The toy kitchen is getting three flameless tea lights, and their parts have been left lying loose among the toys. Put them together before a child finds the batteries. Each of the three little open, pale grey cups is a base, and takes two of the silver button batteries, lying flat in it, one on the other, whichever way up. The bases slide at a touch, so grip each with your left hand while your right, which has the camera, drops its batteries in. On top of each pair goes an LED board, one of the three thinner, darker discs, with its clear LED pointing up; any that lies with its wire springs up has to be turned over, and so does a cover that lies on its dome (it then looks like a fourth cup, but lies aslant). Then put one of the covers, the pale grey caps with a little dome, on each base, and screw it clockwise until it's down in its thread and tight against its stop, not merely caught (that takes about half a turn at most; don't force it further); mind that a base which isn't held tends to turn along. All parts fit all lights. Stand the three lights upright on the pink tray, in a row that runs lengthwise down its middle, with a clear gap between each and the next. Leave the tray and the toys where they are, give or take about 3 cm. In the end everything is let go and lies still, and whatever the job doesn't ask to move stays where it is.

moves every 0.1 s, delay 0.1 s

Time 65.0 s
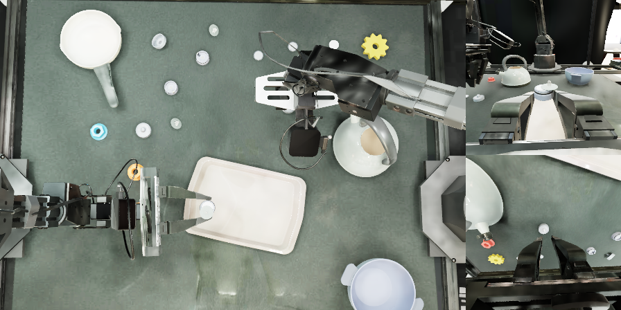C584 R536700300497600500400497499016 L499688249600492503497501600024

R505516501498500497500
R504513500
R504511500
R504511500
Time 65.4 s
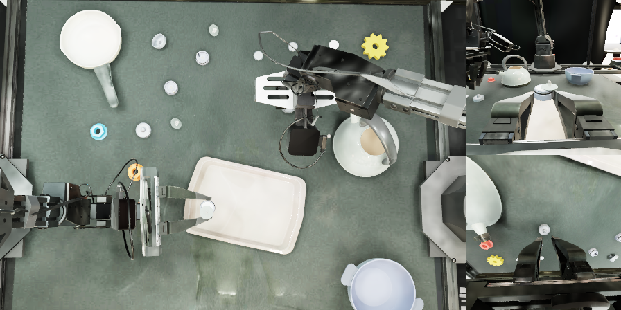C584 R536701301498600500400498499016 L499688249600492503497501600024

R504511500
R504511500
R503508501
R503505501
R502502500
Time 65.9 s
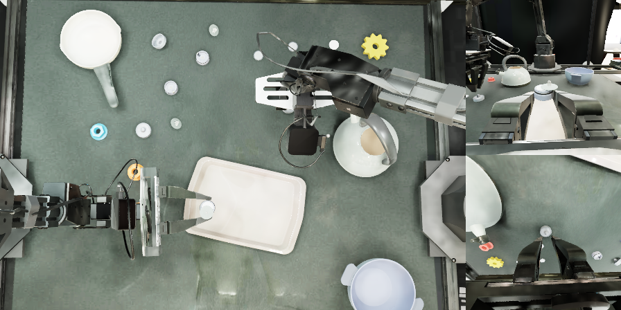C584 R537704301500600499400500499016 L499688249600492503497501600024

hold
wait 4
R500506500
R499512500
R499515500
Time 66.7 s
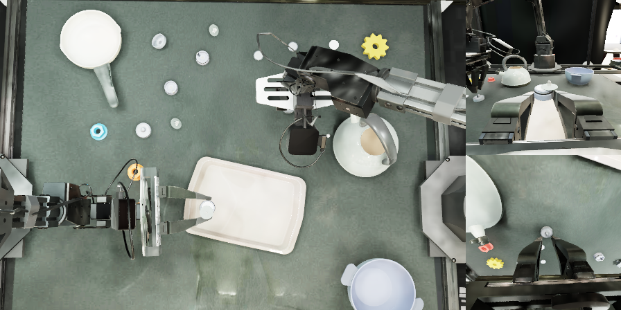C584 R537705301500600498400500499016 L499688249600492503497501600024

R500515500
R499509500
R500503501
R500502500500500501483
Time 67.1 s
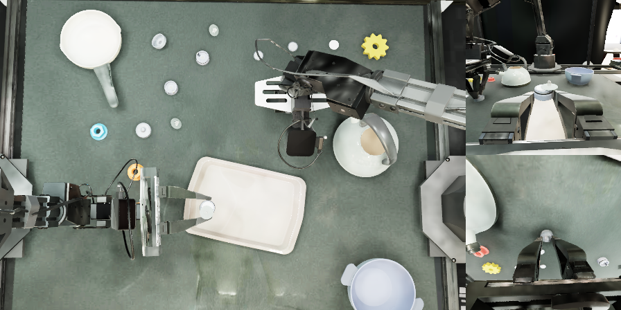C584 R537709301500600498400500499016 L499688249600492503497501600024

R500502500500500501483
R501502500500500500492
R500502500500500500492
R500502500500500500492
R499484499
R499467497
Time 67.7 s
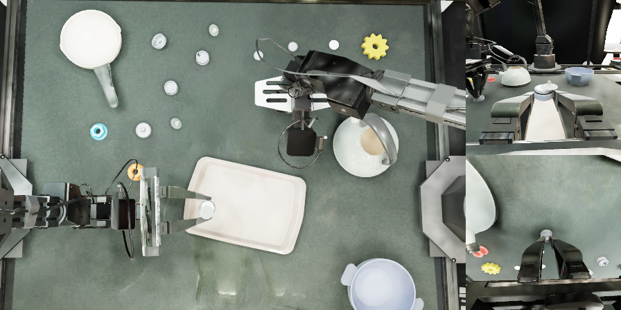C584 R537709301500600498400500499008 L499688249600492503497501600024

R487454485
R473448474
R467456466502499502492
R468464466502499502492
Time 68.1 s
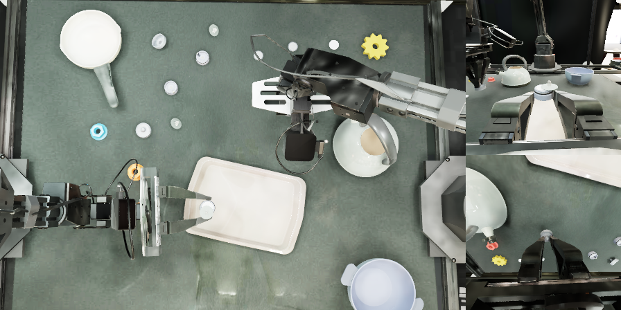C584 R534698295502600497400502500008 L499688249600492503497501600024

R470469469502500503492
R479477481501500503492
R479478480
R477476477
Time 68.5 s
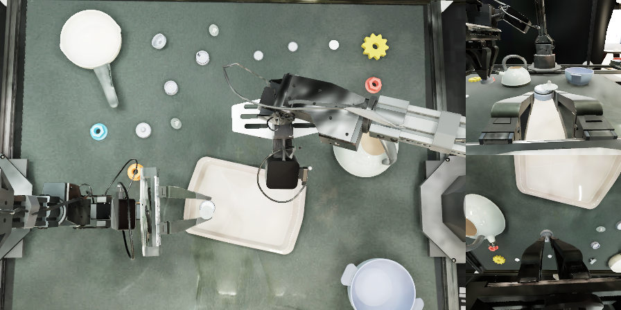C584 R527690286501600498400501499008 L499688249600492503497501600024

R473474470
R479482476
R479482476
R477479475
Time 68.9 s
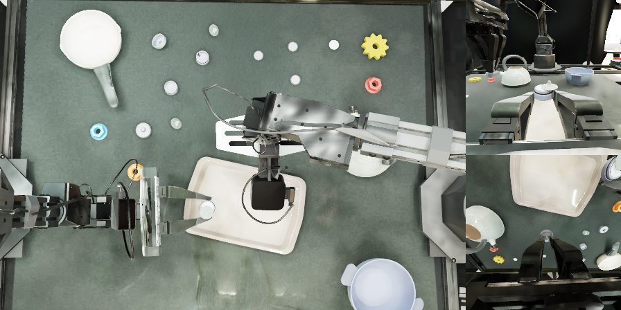C584 R520685278501600498400501499008 L499688249600492503497501600024

R473475470
R479481476
R480481476
R478479474
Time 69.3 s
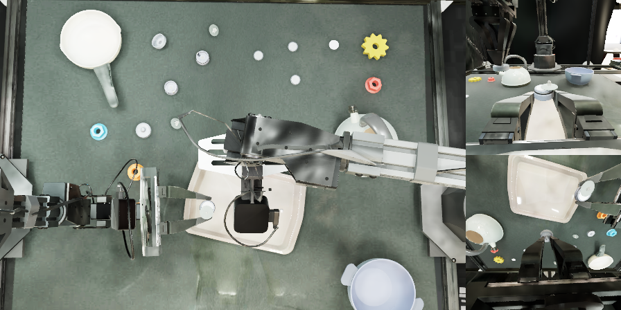C584 R514679270501600498400501499008 L499688249600492503497501600024

R474475470
R481481475
R481480475
R478478473
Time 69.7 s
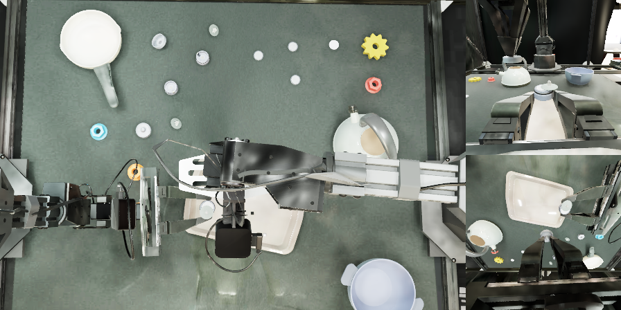C584 R508675262501600499400501499008 L499688249600492503497501600024

R475475469
R482480475
R484491477
R483499479
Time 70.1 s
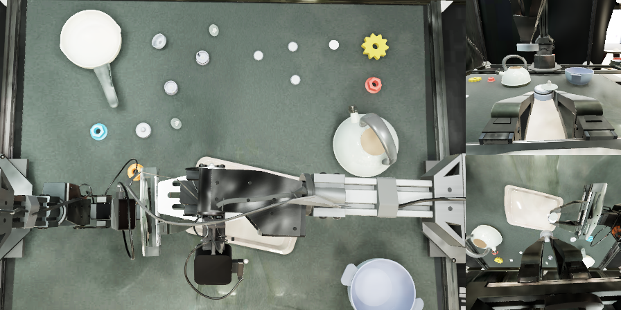C584 R502670255502600499400502499008 L499688249600492503497501600024

R485500482
R491503486
R495505491
R496507495
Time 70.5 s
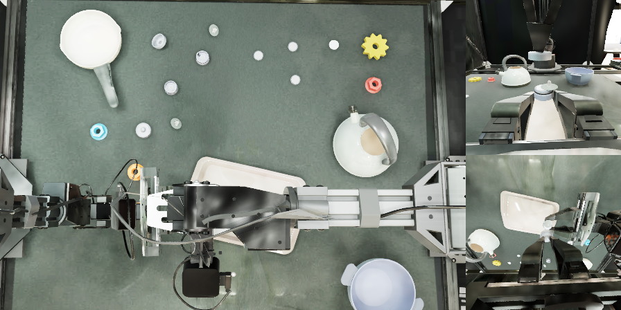C584 R498673251501600499400501499008 L499688249600492503497501600024

R498507496
R499505496
R499504496
R499502496
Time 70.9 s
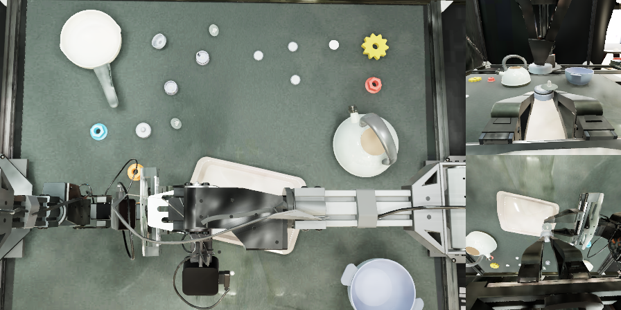C584 R498677251501600499400501499008 L499688249600492503497501600024

R499497496
R499496496
R499495496
R499494496
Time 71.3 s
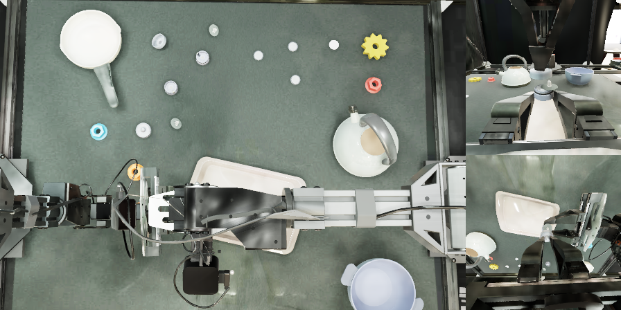C584 R498678251501600499400501499008 L499688249600492503497501600024

R499494496
R499494496
R499494497
R499494498
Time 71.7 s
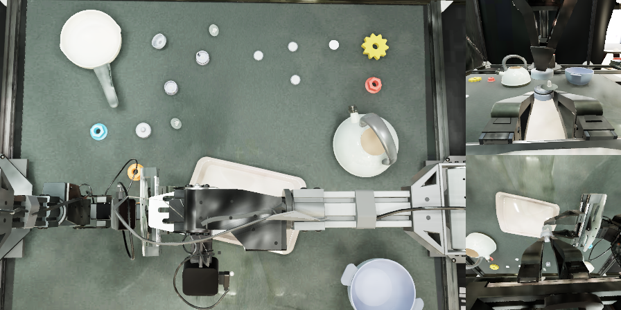C584 R498678250501600499400501499008 L499688249600492503497501600024

R499497499
R499501500
R500504500
R500503500
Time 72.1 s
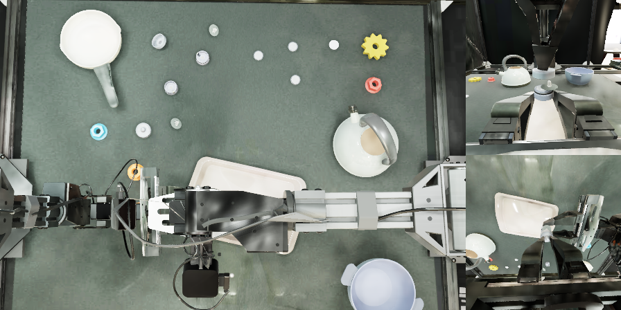C584 R497678250500600499400500499008 L499688249600492503497501600024

hold
hold
hold
R501503501
R501506501
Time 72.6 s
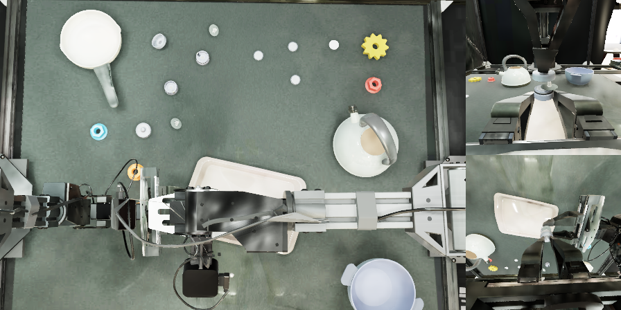C584 R497679250500600499400500499008 L499688249600492503497501600024

R501507502
R501505502
R500502502
hold
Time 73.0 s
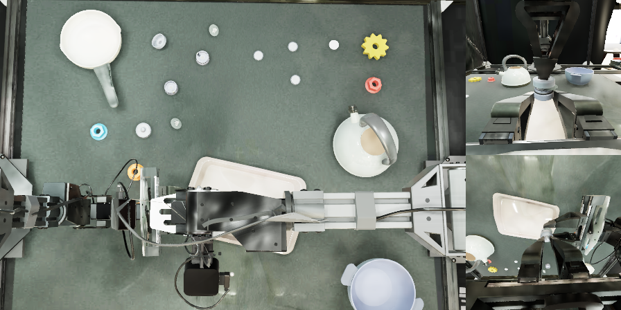C584 R498681250500600499400500499008 L499688249600492503497501600024

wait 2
R500499502
hold
R500499504
R500499506
R499500508
R499500509
R499499508
R499500506
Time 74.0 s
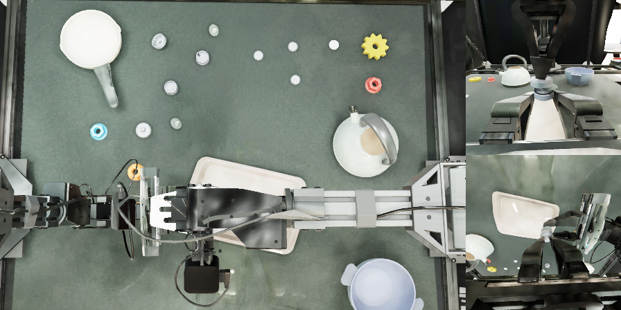C584 R498681251500600499400500499008 L499688249600492503497501600024

R499500505
R499499505
R498500505
R499499505
R499500504
R500501502
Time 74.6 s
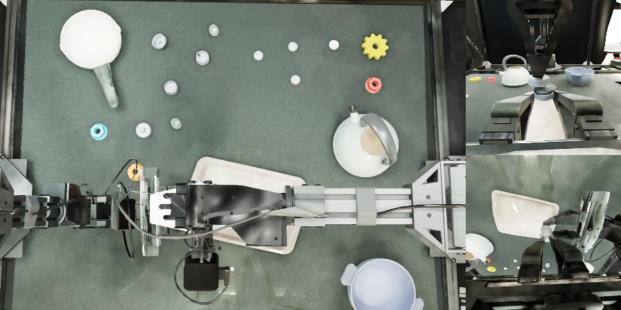C584 R497680251499600499400499499008 L499688249600492503497501600024

R500502502
hold
R500502501
R500502501
R500502501
R500502501
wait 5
R500497497
R499492493
R499496491
R499500490
R498503488
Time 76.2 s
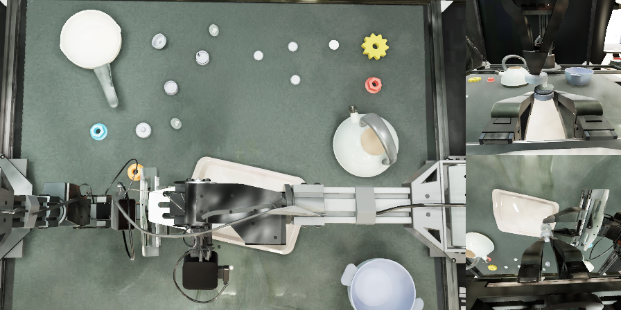C584 R497679252500600499400500499008 L499688249600492502498501600024

R499502488
R499501489
R500500490
R500500490
R500500489
R500500490
R500500491
